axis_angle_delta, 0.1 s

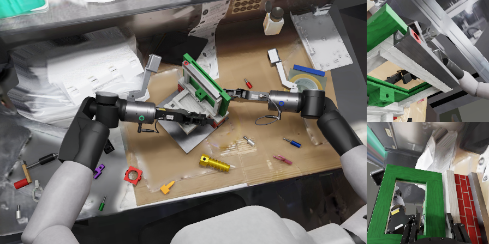R 449 -171 114, 47 87 -15, 10 -22 -97, 45. L 383 -98 153, -36 -90 -23, -52 -1 85, 70. Camera 108 61 1099, 29 -10 -95, -34 -94 0

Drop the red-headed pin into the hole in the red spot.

right position: 0.0 0.0 0.0; rotation: -0.91 0.35 -0.21 0.1; gripper: 5.3
